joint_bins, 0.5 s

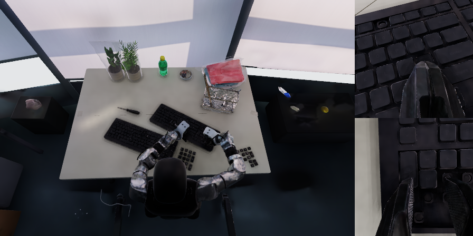R joints -43 -64 45 17 31 29 56, 312 -210 26, 25 45 -86, 86 -51 -2, 30. L joints -59 5 -46 43 -37 31 -5, 390 -93 22, 56 -60 -57, -74 -67 -1, 0. Camera -108 -10 1129, 46 -2 -89, -2 -100 1

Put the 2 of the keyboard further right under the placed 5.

129 128 128 128 128 127 127 92 127 127 128 129 128 130 128 0
